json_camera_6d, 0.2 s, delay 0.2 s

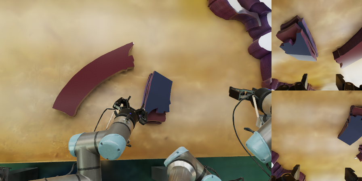R 394 -3 916, -15 -25 96, -99 -4 -16, 87. L -1 50 1013, 24 -41 88, -86 -50 0, 59. Camera 1236, 15 -24 -96
{"right": {"position": [0.394, -0.003, 0.916], "rotation": [-0.082, 0.968, 0.238, -0.986, -0.044, -0.161], "gripper": 0.087}, "left": {"position": [-0.001, 0.050, 1.013], "rotation": [-0.444, 0.760, 0.474, -0.863, -0.505, 0.000], "gripper": 0.059}}

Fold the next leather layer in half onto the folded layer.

{"right": {"position": [0.394, -0.003, 0.916], "rotation": [-0.082, 0.968, 0.238, -0.986, -0.044, -0.161], "gripper": 0.088}, "left": {"position": [-0.046, 0.028, 0.938], "rotation": [-0.463, 0.831, 0.310, -0.876, -0.482, -0.015], "gripper": 0.060}}
